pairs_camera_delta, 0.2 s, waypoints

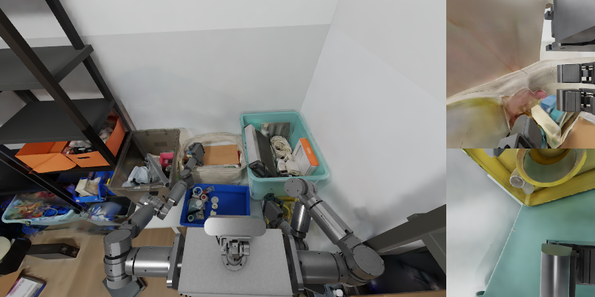R 340 356 1066, 80 10 59, 29 80 -53, 121, tips -61 -30 152, -102 -168 146, -78 -189 143, -6 -90 63. L -246 40 1355, -80 23 55, 11 -85 51, 35, tips -60 87 125, -60 125 120, -38 152 127, -11 105 33. Camera 1214, -3 -66 -75

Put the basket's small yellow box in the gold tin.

R: rotation rx=+0.0 ry=+0.1 rz=-0.1 grip=+2 thumb thumb_x=+1 thumb_y=-1 thumb_z=+0 index index_x=+1 index_y=+2 index_z=+0 middle middle_x=+1 middle_y=+2 middle_z=+0 ring ring_x=+0 ring_y=+0 ring_z=+1 | L: position x=+2 y=-1 z=+4 rotation rx=-0.3 ry=+0.1 rz=+3.7 grip=-5 thumb thumb_x=+0 thumb_y=+4 thumb_z=-4 index index_x=+2 index_y=-5 index_z=-3 middle middle_x=+2 middle_y=-6 middle_z=-2 ring ring_x=+0 ring_y=+0 ring_z=+0
